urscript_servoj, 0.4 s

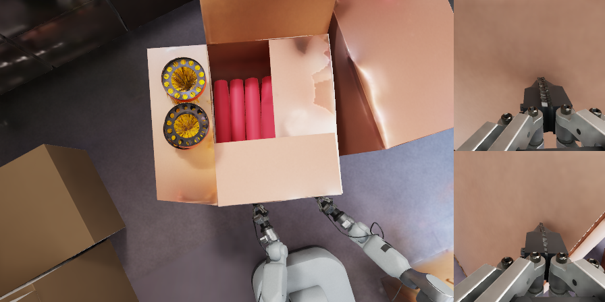R joints -50 60 -27 49 18 32 6, 504 -153 417, 81 45 -37, 56 -76 32, 0. L joints 54 -81 11 -50 -54 -35 -18, 553 165 429, 92 13 -37, 28 -87 40, 0. Camera 723 268 1794, 8 -2 -100, -24 -97 0
servoj([-0.8671, 1.0527, -0.4749, 0.8484, 0.3073, 0.5578, 0.1038]) # right
rq_move(255) # right
servoj([0.9410, -1.4138, 0.1924, -0.8647, -0.9482, -0.6101, -0.3180]) # left
rq_move(255) # left

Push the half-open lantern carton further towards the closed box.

servoj([-0.8767, 1.0590, -0.4816, 0.8334, 0.3022, 0.5729, 0.0993]) # right
servoj([0.9550, -1.4191, 0.1920, -0.8436, -0.9531, -0.6221, -0.3132]) # left
